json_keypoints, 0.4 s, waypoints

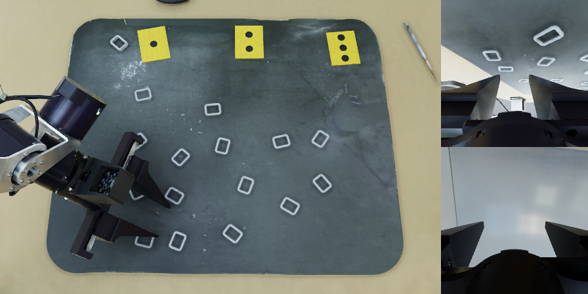R 233 -359 174, 98 -19 2, 19 97 -12, 88. L 140 85 36, -26 -67 -69, 94 -35 -1, 40. Camera -7 -5 706, 35 0 -94, -1 -100 -1
{"right": {"points": [115.1, -336.1, 171.4, 222.7, -411.2, 180.9, 243.1, -306.2, 167.5]}, "left": {"points": [170.8, 166.2, 119.2, 167.9, 74.7, 36.0, 111.7, 95.8, 36.3]}}

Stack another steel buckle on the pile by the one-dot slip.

{"left": {"points": [152.0, 162.1, 116.2, 150.6, 71.0, 32.4, 93.6, 92.3, 32.2]}}
